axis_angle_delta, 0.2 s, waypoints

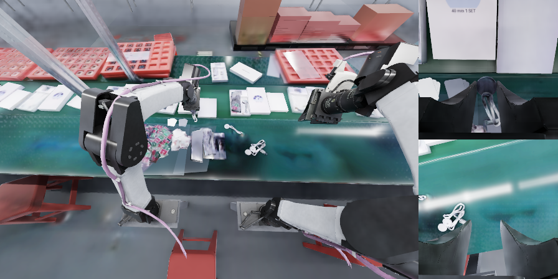R 333 -368 204, 53 -11 -84, -21 -98 0, 42. L 482 99 77, 58 1 -82, 0 -100 -1, 29. Camera 53 -1 571, 45 1 -90, 3 -100 0

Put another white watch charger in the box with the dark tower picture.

right position: 0.1 -0.1 0.0; rotation: -0.33 0.27 0.91 0.4; gripper: 4.2
left position: 7.7 10.2 2.0; rotation: -0.01 -0.22 -0.98 14.3; gripper: 1.9
